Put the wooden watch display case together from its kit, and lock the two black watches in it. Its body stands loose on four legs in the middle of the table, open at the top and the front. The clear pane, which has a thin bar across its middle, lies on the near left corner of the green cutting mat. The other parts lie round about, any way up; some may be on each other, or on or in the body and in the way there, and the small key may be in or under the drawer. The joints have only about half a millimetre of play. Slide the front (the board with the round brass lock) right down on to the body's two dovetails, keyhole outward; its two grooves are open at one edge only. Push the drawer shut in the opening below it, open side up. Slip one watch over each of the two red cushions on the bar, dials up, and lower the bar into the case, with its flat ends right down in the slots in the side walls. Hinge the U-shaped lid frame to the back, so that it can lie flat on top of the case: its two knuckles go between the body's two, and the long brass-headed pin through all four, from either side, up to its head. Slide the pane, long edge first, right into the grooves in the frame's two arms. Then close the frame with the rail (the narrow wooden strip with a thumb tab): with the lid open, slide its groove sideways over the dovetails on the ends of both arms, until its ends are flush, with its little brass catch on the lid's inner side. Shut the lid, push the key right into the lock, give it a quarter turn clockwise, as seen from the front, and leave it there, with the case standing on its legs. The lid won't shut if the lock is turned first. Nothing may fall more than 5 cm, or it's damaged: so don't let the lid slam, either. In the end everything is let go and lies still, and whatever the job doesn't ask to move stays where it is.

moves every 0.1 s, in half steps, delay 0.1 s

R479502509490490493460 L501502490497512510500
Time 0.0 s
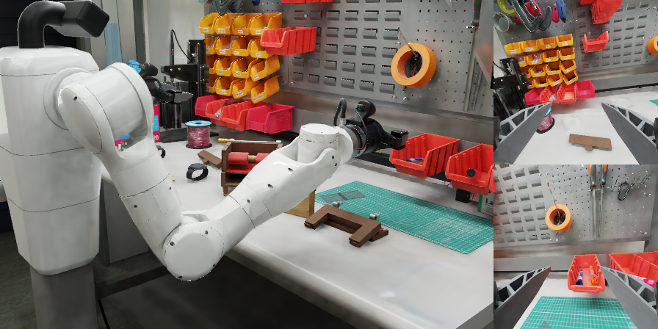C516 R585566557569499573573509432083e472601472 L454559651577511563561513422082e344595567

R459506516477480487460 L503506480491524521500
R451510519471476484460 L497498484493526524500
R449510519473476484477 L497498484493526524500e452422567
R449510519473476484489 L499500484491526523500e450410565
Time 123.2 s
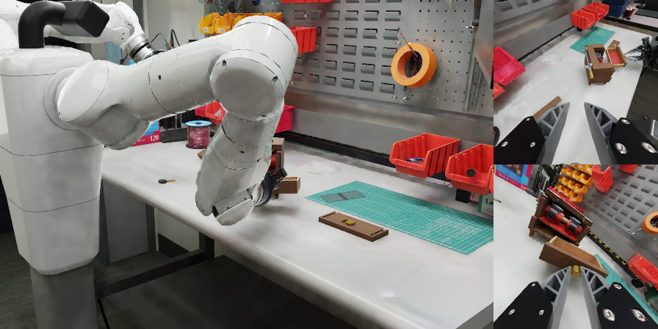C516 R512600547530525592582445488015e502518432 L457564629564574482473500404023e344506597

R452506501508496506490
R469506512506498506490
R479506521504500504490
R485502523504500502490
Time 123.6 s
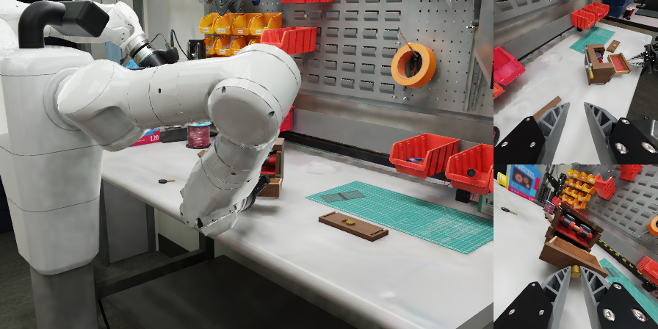C516 R503601548527521594585448488015e502526429 L457564629564574482473500404023e344506597

R489502519504498502490e509522510
R491502515e515508523
R491502515504500502490
R491502513
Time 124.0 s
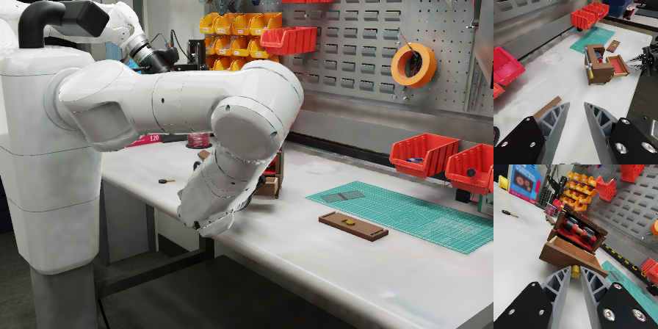C516 R501602552526519595585449487015e503531430 L457564629564574482473500404023e344506597

R491504513
R493504512502498502490
R496500508
hold
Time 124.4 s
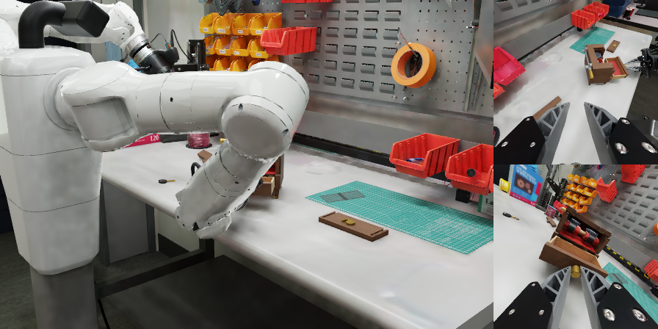C516 R499603554525518595586450487015e506532434 L457564629564574482473500404023e344506597

hold
hold
R502498506500504502490
R503498512500508502490
R499498512
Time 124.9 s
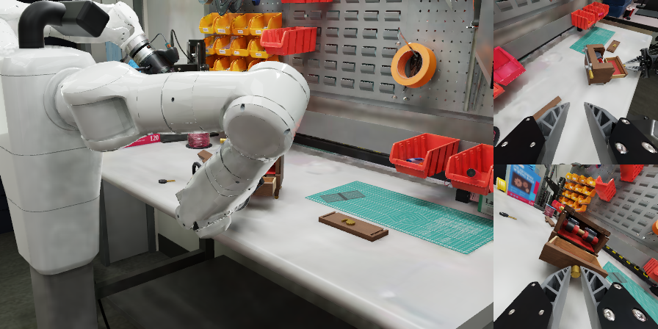C516 R500603555527518595586450485015e506532436 L457564629564574482473500404023e344506597

R495500510
R498500508
R496500506
R496500502
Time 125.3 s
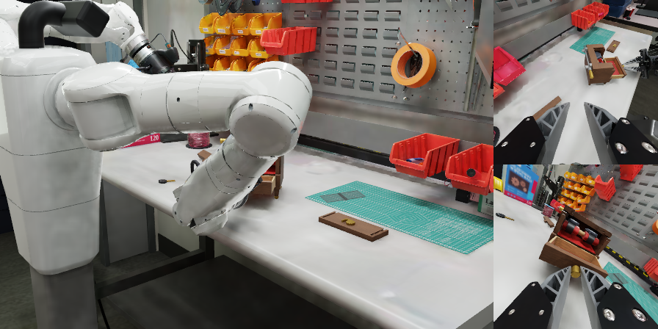C516 R499602557528518594586451484015e508533439 L457564629564574482473500404023e344506597

R498502504
R500502508
R502502508500498500490
R502502508500496500490
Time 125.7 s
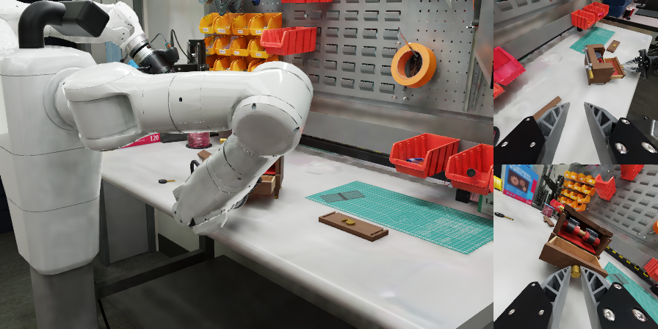C516 R499603558528518594586451484015e509533441 L457564629564574482473500404023e344506597

R504504508
R505502510502496500490
R505502512
R505502514502498500490
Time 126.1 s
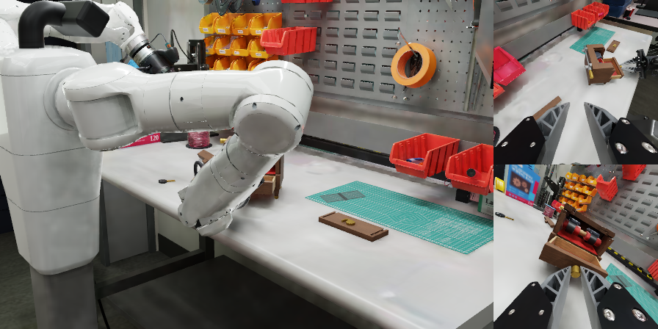C516 R500603560525518595586451486015e509532443 L457564629564574482473500404023e344506597

R503500510
R503500510
R503500514
R503500512
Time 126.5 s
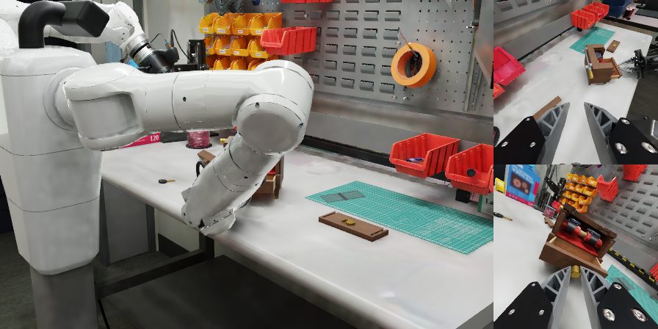C516 R501604562525517595586451487015e510533445 L457564629564574482473500404023e344506597

R503500512502500500490
R503500514
R503500512
R500498506
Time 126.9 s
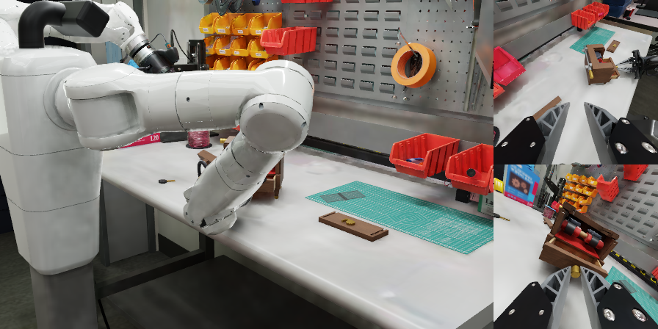C516 R501604564525517596586451486015e511533448 L457564629564574482473500404023e344506597

hold
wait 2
R502500500502500500514
R502500500502500500509
R500500500500500500506
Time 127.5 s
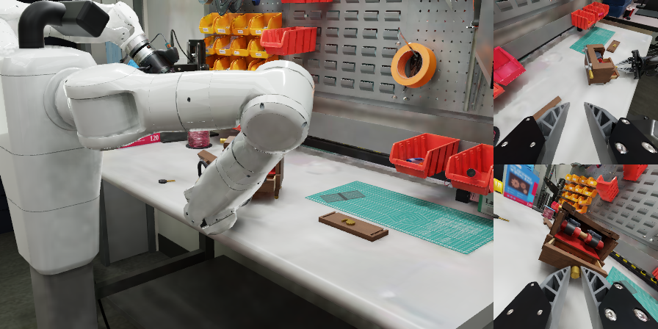C516 R501604565525516596586451486020e511533448 L457564629564574482473500404023e344506597

hold
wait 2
R500502506
R501502512
R501502516
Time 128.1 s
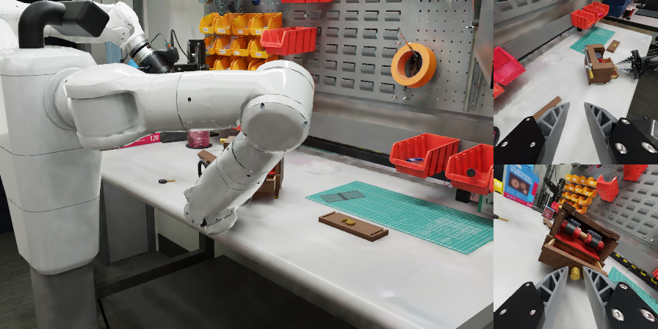C516 R501604566524516596586451486023e511533449 L457564629564574482473500404023e344506597

R501504512
R501502512
R503502512
R503500514
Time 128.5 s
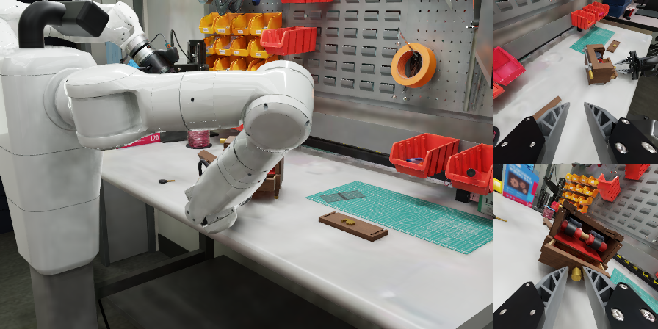C516 R501604568524516596586451486023e512533452 L457564629564574482473500404023e344506597

R503500516
R503500510
R503500510
R503502512
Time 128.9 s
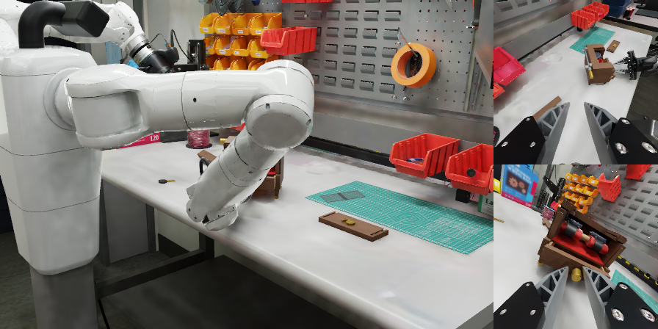C516 R502604571524516596586451486023e512533455 L457564629564574482473500404023e344506597

R503500514
R505502514
R502502508
R502502508
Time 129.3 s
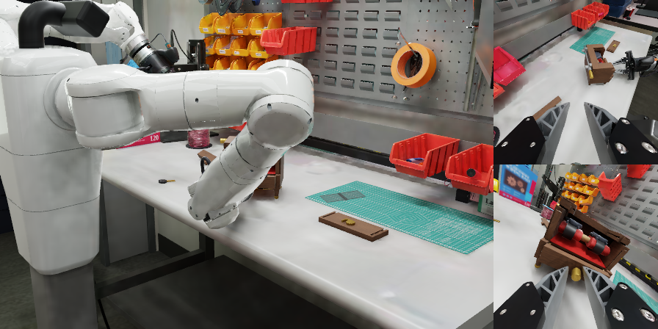C516 R502604574525516596586451486023e513534457 L457564629564574482473500404023e344506597

R503502512
R503500514
R501500514
R501502512
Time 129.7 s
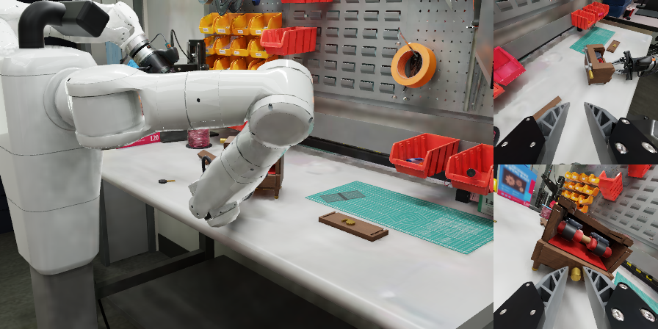C516 R503604576525516596586451486023e513534459 L457564629564574482473500404023e344506597

R500502508
hold
hold
hold
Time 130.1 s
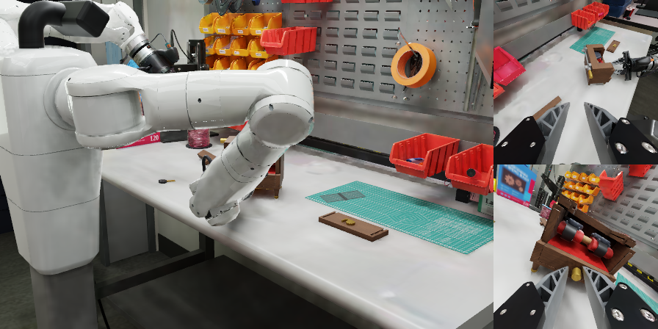C516 R503604577525516596586451486023e513534460 L457564629564574482473500404023e344506597

R497498482
R494496466
R494498462
R497498478
R497498484
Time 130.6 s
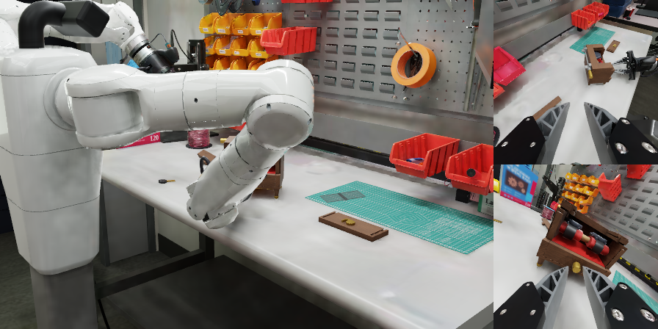C516 R502604572524516596586451486023e513533455 L457564629564574482473500404023e344506597

R495496482
R497498480
R497498482
R497498484
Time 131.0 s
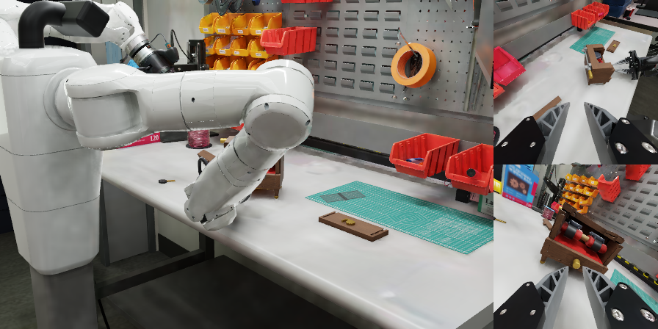C516 R501603569524516596586451486023e512533452 L457564629564574482473500404023e344506597

R497498484
R497498484
R497498490
hold
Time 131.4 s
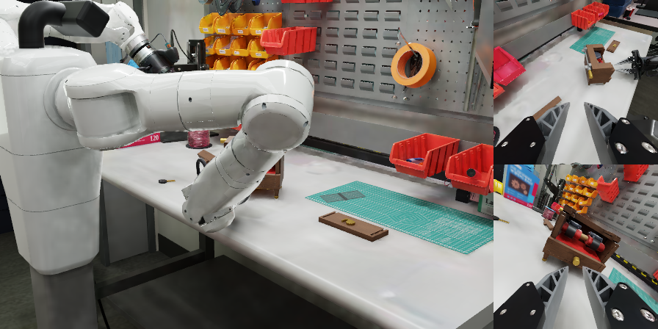C516 R500603566525516596586451486023e511533449 L457564629564574482473500404023e344506597

Re497506490
Re497506490
hold
hold
